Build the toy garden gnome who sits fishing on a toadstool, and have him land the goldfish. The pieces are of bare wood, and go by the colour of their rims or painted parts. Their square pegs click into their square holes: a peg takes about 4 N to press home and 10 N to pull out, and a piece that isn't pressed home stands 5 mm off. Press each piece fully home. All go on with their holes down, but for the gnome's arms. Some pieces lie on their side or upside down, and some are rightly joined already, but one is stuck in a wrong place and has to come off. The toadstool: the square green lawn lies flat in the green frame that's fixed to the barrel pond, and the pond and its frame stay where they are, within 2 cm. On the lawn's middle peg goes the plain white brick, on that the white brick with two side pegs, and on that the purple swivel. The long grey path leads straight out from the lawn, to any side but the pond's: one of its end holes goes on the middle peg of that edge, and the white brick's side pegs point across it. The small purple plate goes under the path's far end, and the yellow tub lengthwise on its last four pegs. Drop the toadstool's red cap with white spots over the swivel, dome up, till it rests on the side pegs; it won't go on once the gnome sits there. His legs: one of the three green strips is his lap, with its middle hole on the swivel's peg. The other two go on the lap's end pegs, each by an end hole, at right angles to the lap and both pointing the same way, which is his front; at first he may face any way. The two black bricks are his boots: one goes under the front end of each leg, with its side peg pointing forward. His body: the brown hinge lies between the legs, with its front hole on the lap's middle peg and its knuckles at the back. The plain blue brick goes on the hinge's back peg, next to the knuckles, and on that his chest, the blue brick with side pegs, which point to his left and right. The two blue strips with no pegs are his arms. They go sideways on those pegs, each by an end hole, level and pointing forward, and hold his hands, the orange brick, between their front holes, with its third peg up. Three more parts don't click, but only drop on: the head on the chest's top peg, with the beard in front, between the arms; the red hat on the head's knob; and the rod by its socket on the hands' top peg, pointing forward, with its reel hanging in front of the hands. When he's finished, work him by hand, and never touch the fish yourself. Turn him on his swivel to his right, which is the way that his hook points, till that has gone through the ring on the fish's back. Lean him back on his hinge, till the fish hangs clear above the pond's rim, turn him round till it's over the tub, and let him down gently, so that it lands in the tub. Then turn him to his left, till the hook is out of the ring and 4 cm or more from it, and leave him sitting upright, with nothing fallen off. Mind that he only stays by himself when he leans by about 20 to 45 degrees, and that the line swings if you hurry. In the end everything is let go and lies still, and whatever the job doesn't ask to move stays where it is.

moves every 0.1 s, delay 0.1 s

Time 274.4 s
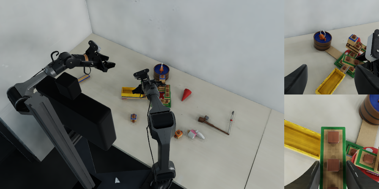C553 R505758454496580560596487525031 L460711460573550546557493418057

R525500496492521508490
R523503497493518506490
R520504497494515505490
R515503498495510503490
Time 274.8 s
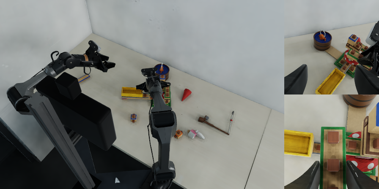C553 R511757454500584554600497503031 L460711460573550546557493418057

R511504499497506501490
R508506500498503500490
R507508500
R507509500
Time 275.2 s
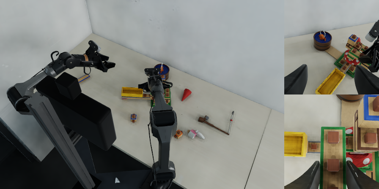C553 R514758453502586552600499497031 L460711460573550546557493418057

R507510501
R506508501
R504505500
R503503500
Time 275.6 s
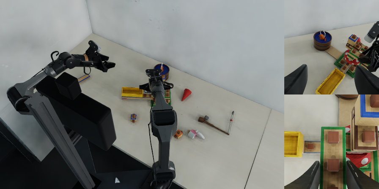C553 R515760453503586551600499496031 L460711460573550546557493418057

R502502500
R502502500
R502502500
R502502500
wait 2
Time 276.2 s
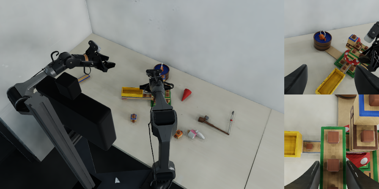C553 R516761454503586551600499496031 L460711460573550546557493418057

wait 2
R502500500
R504499500
R505499500
R504499500
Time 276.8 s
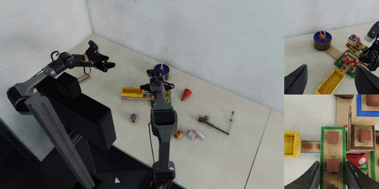C553 R517761454503586551600499496031 L460711460573550546557493418057

R503500500
R502501500
R501502500
R501503500
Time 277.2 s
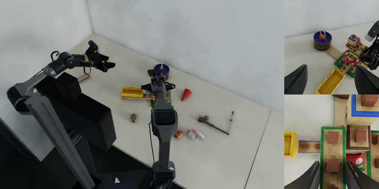C553 R518761454503586551600498496031 L460711460573550546557493418057

R500503500
hold
hold
hold
